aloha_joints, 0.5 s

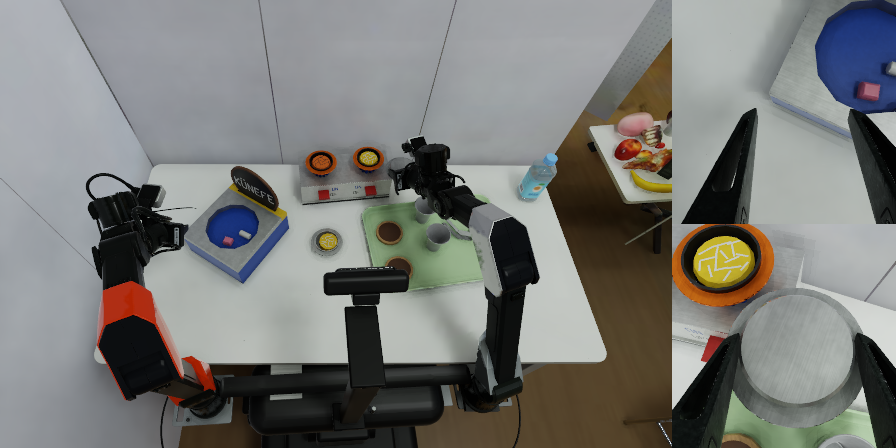R joints 19 117 -85 -2 0 0, 507 -159 150, 81 27 -52, 31 -95 0, 65. L joints 23 80 -68 33 -24 21, 303 386 193, 70 -9 -71, -13 -99 1, 53. Camera -169 40 955, 53 -2 -85, -1 -100 1
[0.403, 1.396, -1.183, 0.584, -0.412, 0.373, 0.57, 0.338, 2.034, -1.488, -0.037, -0.008, 0.001, 0.69]

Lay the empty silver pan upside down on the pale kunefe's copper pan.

[0.403, 1.396, -1.183, 0.584, -0.412, 0.373, 0.58, 0.414, 2.059, -1.593, 0.036, 0.005, -0.009, 0.46]
